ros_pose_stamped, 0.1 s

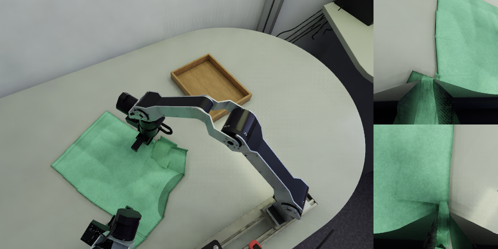R 424 -44 17, 15 9 -98, 49 -87 0, 12. L 218 175 18, 54 11 -83, 49 -85 21, 16. Camera 50 14 733, 43 -25 -87, -50 -86 0
right_pose: {position: {x: 0.4242, y: -0.0445, z: 0.0168}, orientation: {x: -0.963, y: -0.254, z: -0.085, w: 0.023}}
right_gripper: {position: 0.0121}
left_pose: {position: {x: 0.2180, y: 0.1746, z: 0.0179}, orientation: {x: 0.918, y: 0.274, z: 0.286, w: 0.028}}
left_gripper: {position: 0.0165}

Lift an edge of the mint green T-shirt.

right_pose: {position: {x: 0.4221, y: -0.0431, z: 0.0354}, orientation: {x: -0.963, y: -0.254, z: -0.084, w: 0.024}}
right_gripper: {position: 0.0000}
left_gripper: {position: 0.0159}
